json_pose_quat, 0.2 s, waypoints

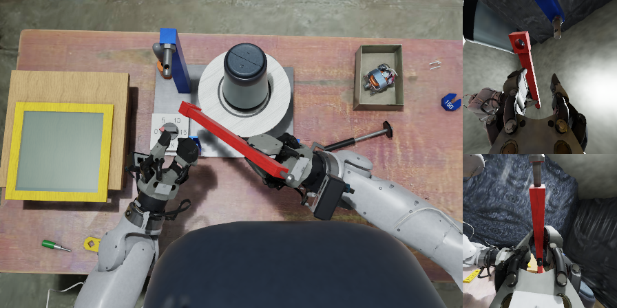R 310 -8 381, 7 77 63, 87 -36 34, 17. L 353 128 264, 86 -39 32, 7 71 70, 44. Camera 188 23 1067, 17 0 -98, 3 -100 0
{"right": {"position": [0.310, -0.008, 0.381], "rotation": [0.441, -0.243, -0.352, -0.789], "gripper": 0.017}, "left": {"position": [0.353, 0.128, 0.264], "rotation": [0.796, 0.342, 0.474, 0.160], "gripper": 0.044}}

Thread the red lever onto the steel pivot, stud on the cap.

{"right": {"position": [0.314, 0.001, 0.382], "rotation": [0.444, -0.232, -0.340, -0.796], "gripper": 0.000}, "left": {"position": [0.352, 0.128, 0.264], "rotation": [0.796, 0.341, 0.473, 0.160], "gripper": 0.045}}
